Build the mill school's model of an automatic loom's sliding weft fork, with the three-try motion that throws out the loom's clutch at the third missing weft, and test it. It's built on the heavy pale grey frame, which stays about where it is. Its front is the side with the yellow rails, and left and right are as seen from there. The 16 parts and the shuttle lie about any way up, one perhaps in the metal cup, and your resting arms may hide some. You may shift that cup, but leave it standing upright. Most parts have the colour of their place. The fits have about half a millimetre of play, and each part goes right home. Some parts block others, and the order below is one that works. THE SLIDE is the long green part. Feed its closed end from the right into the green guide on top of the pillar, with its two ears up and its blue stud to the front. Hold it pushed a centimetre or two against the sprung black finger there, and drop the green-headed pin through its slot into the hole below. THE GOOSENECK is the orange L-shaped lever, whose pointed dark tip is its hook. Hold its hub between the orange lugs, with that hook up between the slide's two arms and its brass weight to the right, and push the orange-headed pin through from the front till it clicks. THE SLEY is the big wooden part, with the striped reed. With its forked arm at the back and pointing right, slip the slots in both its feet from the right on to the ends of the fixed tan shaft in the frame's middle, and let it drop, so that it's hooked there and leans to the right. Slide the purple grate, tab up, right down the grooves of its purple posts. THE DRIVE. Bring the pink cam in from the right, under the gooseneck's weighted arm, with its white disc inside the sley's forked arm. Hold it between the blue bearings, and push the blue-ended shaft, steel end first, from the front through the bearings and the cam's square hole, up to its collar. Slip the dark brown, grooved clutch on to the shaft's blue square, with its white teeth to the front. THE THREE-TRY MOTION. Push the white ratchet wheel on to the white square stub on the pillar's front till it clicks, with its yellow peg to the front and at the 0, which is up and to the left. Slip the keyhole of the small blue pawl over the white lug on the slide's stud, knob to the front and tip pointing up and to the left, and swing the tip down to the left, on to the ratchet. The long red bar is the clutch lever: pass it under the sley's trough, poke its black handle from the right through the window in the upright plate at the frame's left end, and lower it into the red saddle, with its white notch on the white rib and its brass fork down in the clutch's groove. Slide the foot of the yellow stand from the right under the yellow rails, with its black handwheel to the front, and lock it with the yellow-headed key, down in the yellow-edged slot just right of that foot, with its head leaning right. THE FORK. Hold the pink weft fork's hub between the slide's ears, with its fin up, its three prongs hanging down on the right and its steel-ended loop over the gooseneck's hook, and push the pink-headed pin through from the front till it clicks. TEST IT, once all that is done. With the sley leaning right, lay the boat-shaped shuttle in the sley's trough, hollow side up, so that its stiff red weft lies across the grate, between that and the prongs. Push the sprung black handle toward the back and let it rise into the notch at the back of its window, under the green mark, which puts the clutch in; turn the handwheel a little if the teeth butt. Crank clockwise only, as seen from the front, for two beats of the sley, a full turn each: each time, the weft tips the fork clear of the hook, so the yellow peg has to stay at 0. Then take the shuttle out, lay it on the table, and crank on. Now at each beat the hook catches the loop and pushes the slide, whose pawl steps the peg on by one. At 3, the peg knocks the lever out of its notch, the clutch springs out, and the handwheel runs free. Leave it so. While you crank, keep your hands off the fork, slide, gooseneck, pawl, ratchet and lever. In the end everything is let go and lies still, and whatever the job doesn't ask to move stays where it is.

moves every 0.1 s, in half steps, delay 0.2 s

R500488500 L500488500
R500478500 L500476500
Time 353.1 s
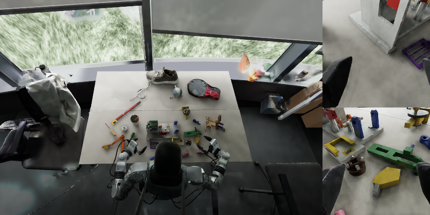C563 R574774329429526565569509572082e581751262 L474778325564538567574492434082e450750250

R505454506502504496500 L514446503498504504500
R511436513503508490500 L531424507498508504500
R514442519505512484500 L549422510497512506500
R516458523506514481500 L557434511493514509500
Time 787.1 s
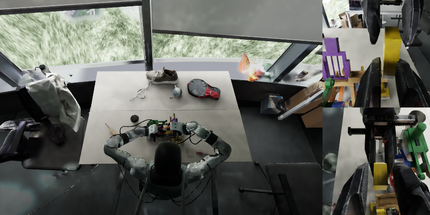C563 R514737329421561504502497600028e585710298 L516741330599510496496502400014e441718303

R500504496
R500502496
hold
hold
hold
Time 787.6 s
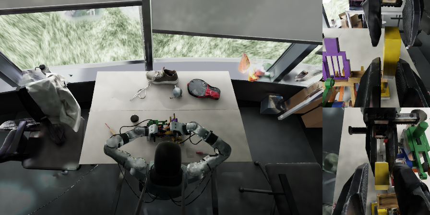C563 R514737329421561503502498600028e585710298 L516741330599510496496502400015e441718303

hold
R502500502
R502502504502500498500
R503500506
R503500506
R500498504502500500472
R500498504502500500472
R500498502502500500486
R500498502502500500487
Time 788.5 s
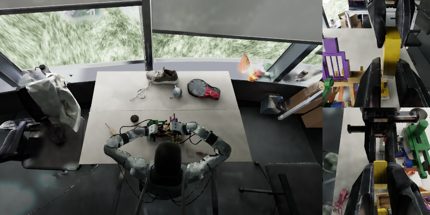C563 R515737329421562503502498600014e585710298 L516741329599510496496502400015e441718303

R500498502502500500487
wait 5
L500500498500500500514
L500500498500500500511
L500500498500500500508
hold
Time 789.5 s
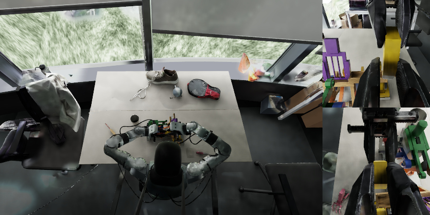C563 R515737329422562504502497600014e585710298 L516741330599510496496502400024e441718303

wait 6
R526502504498500502490 L488498501
R551504507 L476496500
R572510514500498504490 L466496501
R575514511501494506490 L464494503
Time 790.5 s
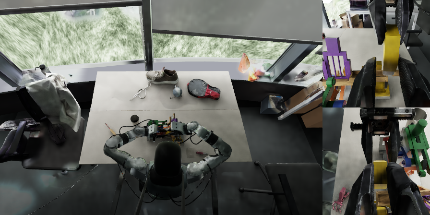C563 R519737330421561504503498600014e586710296 L514741329599511497496503400024e440717302

R576516513501494506490 L462492505
R573524511501496506490 L455496510500488502500
R571534510501496506490 L447502517503480508500
R571540508499496506490 L447504519503478510500
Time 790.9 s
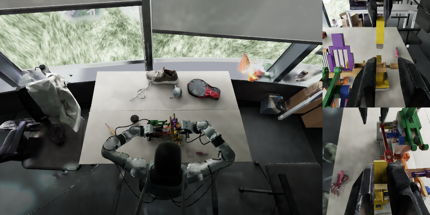C563 R532740332419558502501498600014e589712291 L507740330599512499498504400024e438715298

R559552507501496506490 L449506519503476510500
R549562506501496506490 L446508521503474512500
R534558501500496504490 L453508516503476512500
R524562502500496504490 L453510518505476512500
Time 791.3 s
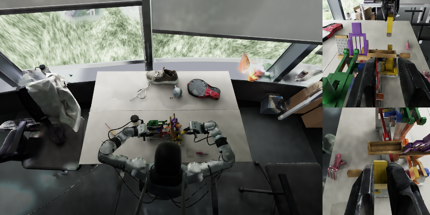C563 R543749334417555500499498600014e590717289 L497740333597518514513507401024e435712291

R518572500 L450512521505472514500
R514562499498498504490 L455510518503476512500
R510562495498498502490 L452512520503474514500
R501568494498498504490 L442514523503470516500
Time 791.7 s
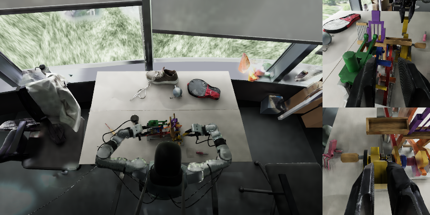C563 R546760334415553498497498600014e589724291 L488741337592525530528512405024e434709286

R491568489 L430518528504464520500
R487558487498498502490 L428518531506462520500
R489532489 L426518531506460520500
R495516492 L425518531506460520500
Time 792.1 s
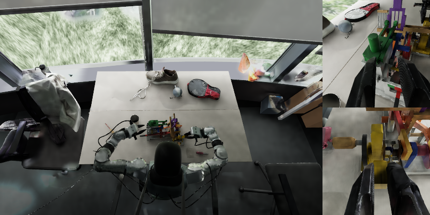C563 R545771333414551497496498600014e587730293 L478743341582532548544519412024e434706281

R499508494 L424518529504460520500
R499506494 L422520529504460520500
R499506492 L420520529504460520500
R499506492 L420520529504460522500
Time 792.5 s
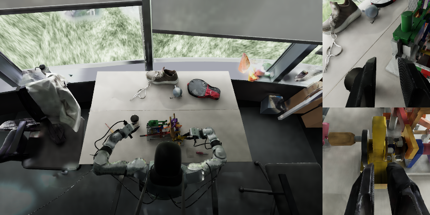C563 R544772333414551497495498600014e586732293 L466745346564537567560529426024e435705278

R499504494 L422516527504462520500
L430516522504466518500
L439514518503472516500
L461512510501482510500
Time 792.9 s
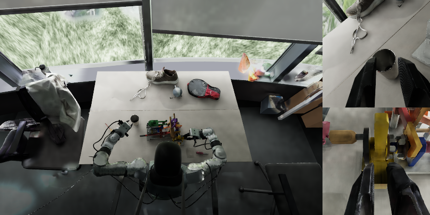C563 R544773333414551496495499600014e586732293 L455747350544540580571539441024e435704277

L467510507499484508500
L468510507499486508500
L468510507499486508500
L471506509501488506500
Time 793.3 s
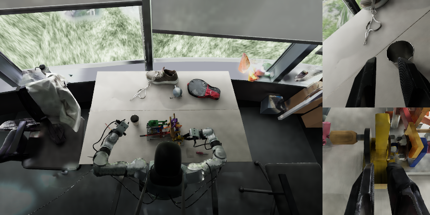C563 R544773332414551496495499600014e586732293 L450748352534541584574543449024e435704277

L474508506501488506500
L474508506501488506500
L474508506501488506500
L478510504499490506500
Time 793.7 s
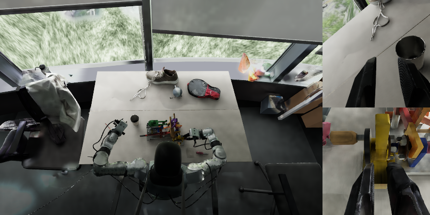C563 R544773332414551496495499600014e586732293 L447748353529541587576546453024e435704277

L482508502498494504500
L488508501
L490506501
L492506499
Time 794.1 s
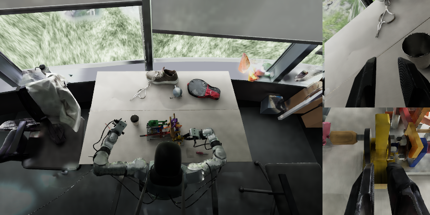C563 R544773332414551496495499600014e586732293 L445748354524541588577547457024e435704278

L494506499
L494506499
L494504499
L496502498
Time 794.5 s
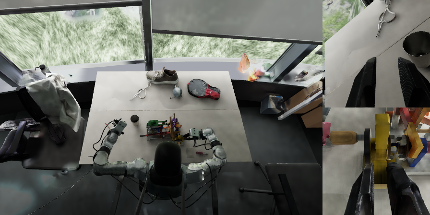C563 R544773332414551496495499600014e586732293 L444749354524541588577547457024e435705278

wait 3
R500504500
R502508500
R502510500
R500512500502498498490
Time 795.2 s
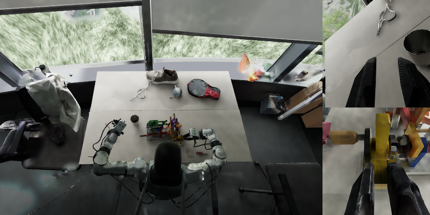C563 R544773332414551496495499600014e586732293 L444749354524542588577547457024e435705278

R500512498
R500512498
R498510498
R498512498
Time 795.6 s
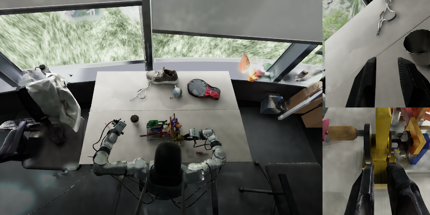C563 R544775332414551496495499600014e586733293 L444749354524542588577548457024e435705278

R498512498
R500512500
R500514498
R500514500
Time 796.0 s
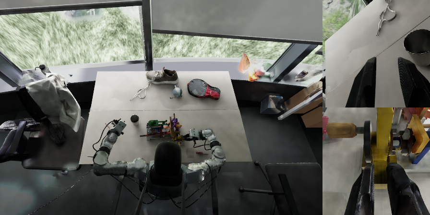C563 R544776332414551497495499600014e585734293 L444749354524542588577548457024e435705278

R500512498
R498508498
R500510496498498498490
R501512494
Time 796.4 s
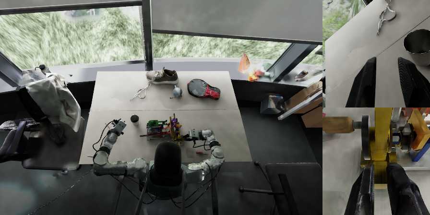C563 R544777332414551497495498600014e585735294 L444749354524542588577548457024e435705278

R501510494
R500508496
R500508496
R501508494
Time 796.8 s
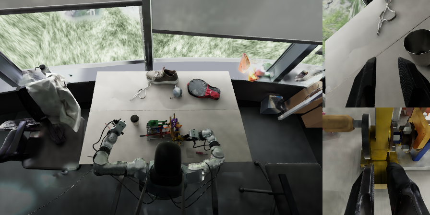C563 R544778332414551497495498600014e584735294 L444749354524542588577548457024e435705278

R501508494
R500508496
R500506496
R500500500500500500490
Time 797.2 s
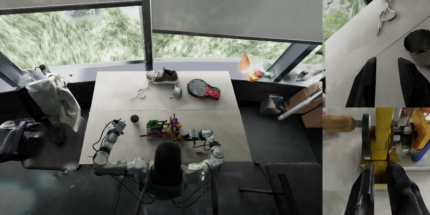C563 R544778332414551497495498600014e584735294 L444749354524542588577548457024e435705278

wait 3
R500500500
R500498500
hold
hold
R502498500500500500514
R502498500500500500510
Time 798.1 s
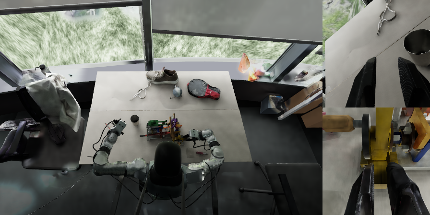C563 R544778332414551497495498600014e584735294 L444749354524542588577548457024e435705278

R502498500500500500507
R500496502
R500496502
R500496502
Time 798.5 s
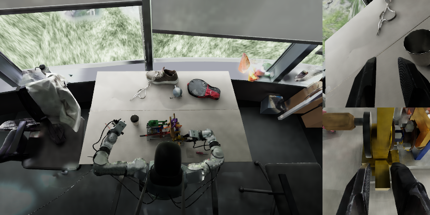C563 R545778332414551496495499600023e584735294 L444749354524542588577548457024e435705278

R498496502
R498496502
R498496502
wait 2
R510492503 L515502491496508500500
R520486504 L530502481494518499500
R533478505502502500500 L553504469490530497500
R539472508 L567504462488536497500
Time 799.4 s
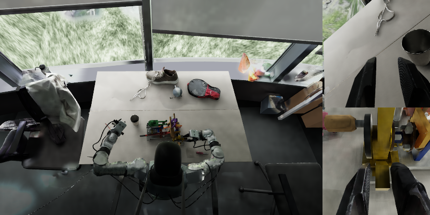C563 R546777332414551495494499600023e585734294 L446749352527544586575546453024e435704277

R543470512508516499500 L574506455486540497506
R548470516512526497500 L576508455486542495506
R546470516514536495500 L574510455486542495500
R538472519514536495500 L574512453486542495500
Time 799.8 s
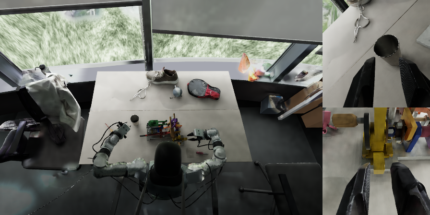C563 R554772334415553504502495600023e587731291 L457750345547549574563540433029e435703275

R536474519514538495500 L574514453486542495500
R534474519516538495500 L574516453486542495500
R536474519516540495500 L574518453486542495500
R536474521516540495500 L574520451486542495500
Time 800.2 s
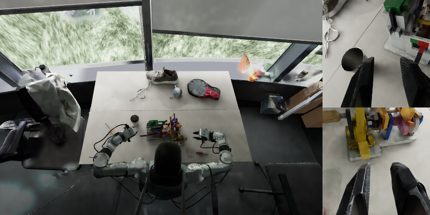C563 R562767337422556528525486596023e592724284 L469752338564553555545532417029e435703276

R536476521514540495500 L572524451484542495500
R538476521513540493500 L572526451484542495500
R523484512510526495500 L545518468490528497500
R525486512510526495500 L543518468490526497500
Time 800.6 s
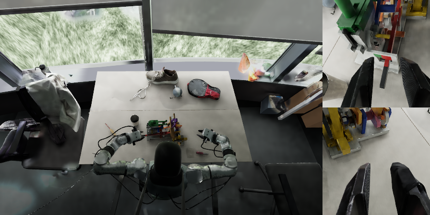C563 R569763340434555551546476585023e593717278 L482756330577555532523523405029e434706280

R532484515512532495500 L553522463488532497500
R527488510508526495500 L543518470490526499500
R527488510508526495500 L543520470492526499500
R535486511509530493500 L553524465490530497500
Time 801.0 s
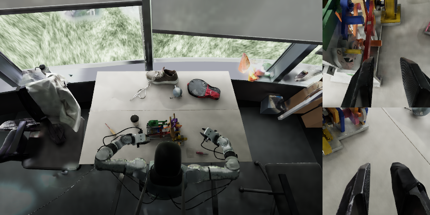C563 R574759342445553565558469575023e593712275 L490760324582555515507516402029e434709286

R531490507505526493500 L545520470492526497500
R529490507508526495500 L541522470492526499500
R535490509509532493500 L549528465490530499500
R531492505507526493500 L544524472492526499500e509540531
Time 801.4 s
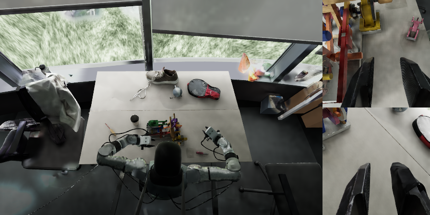C563 R578756344457551575568463564023e593708273 L497763319584554499492511401029e435714292

R531492507506526495500 L542526472492524499500e513544531
R535492507506526495500 L546524474494524499500
R535492505505526493500 L548518476496526496500
R528496503503522494500 L536520479494520499500
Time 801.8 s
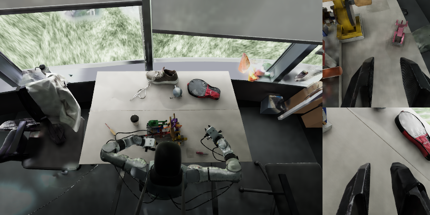C563 R583753346472547584576458549023e592706272 L506769313584551481476505403029e437721297

R524498502503518494500 L530518481496516498500
R522498502502516496500 L527516484496514500500
R520498500502512496500 L523512486498512500500
R518502498500510496500 L519510488498510500500
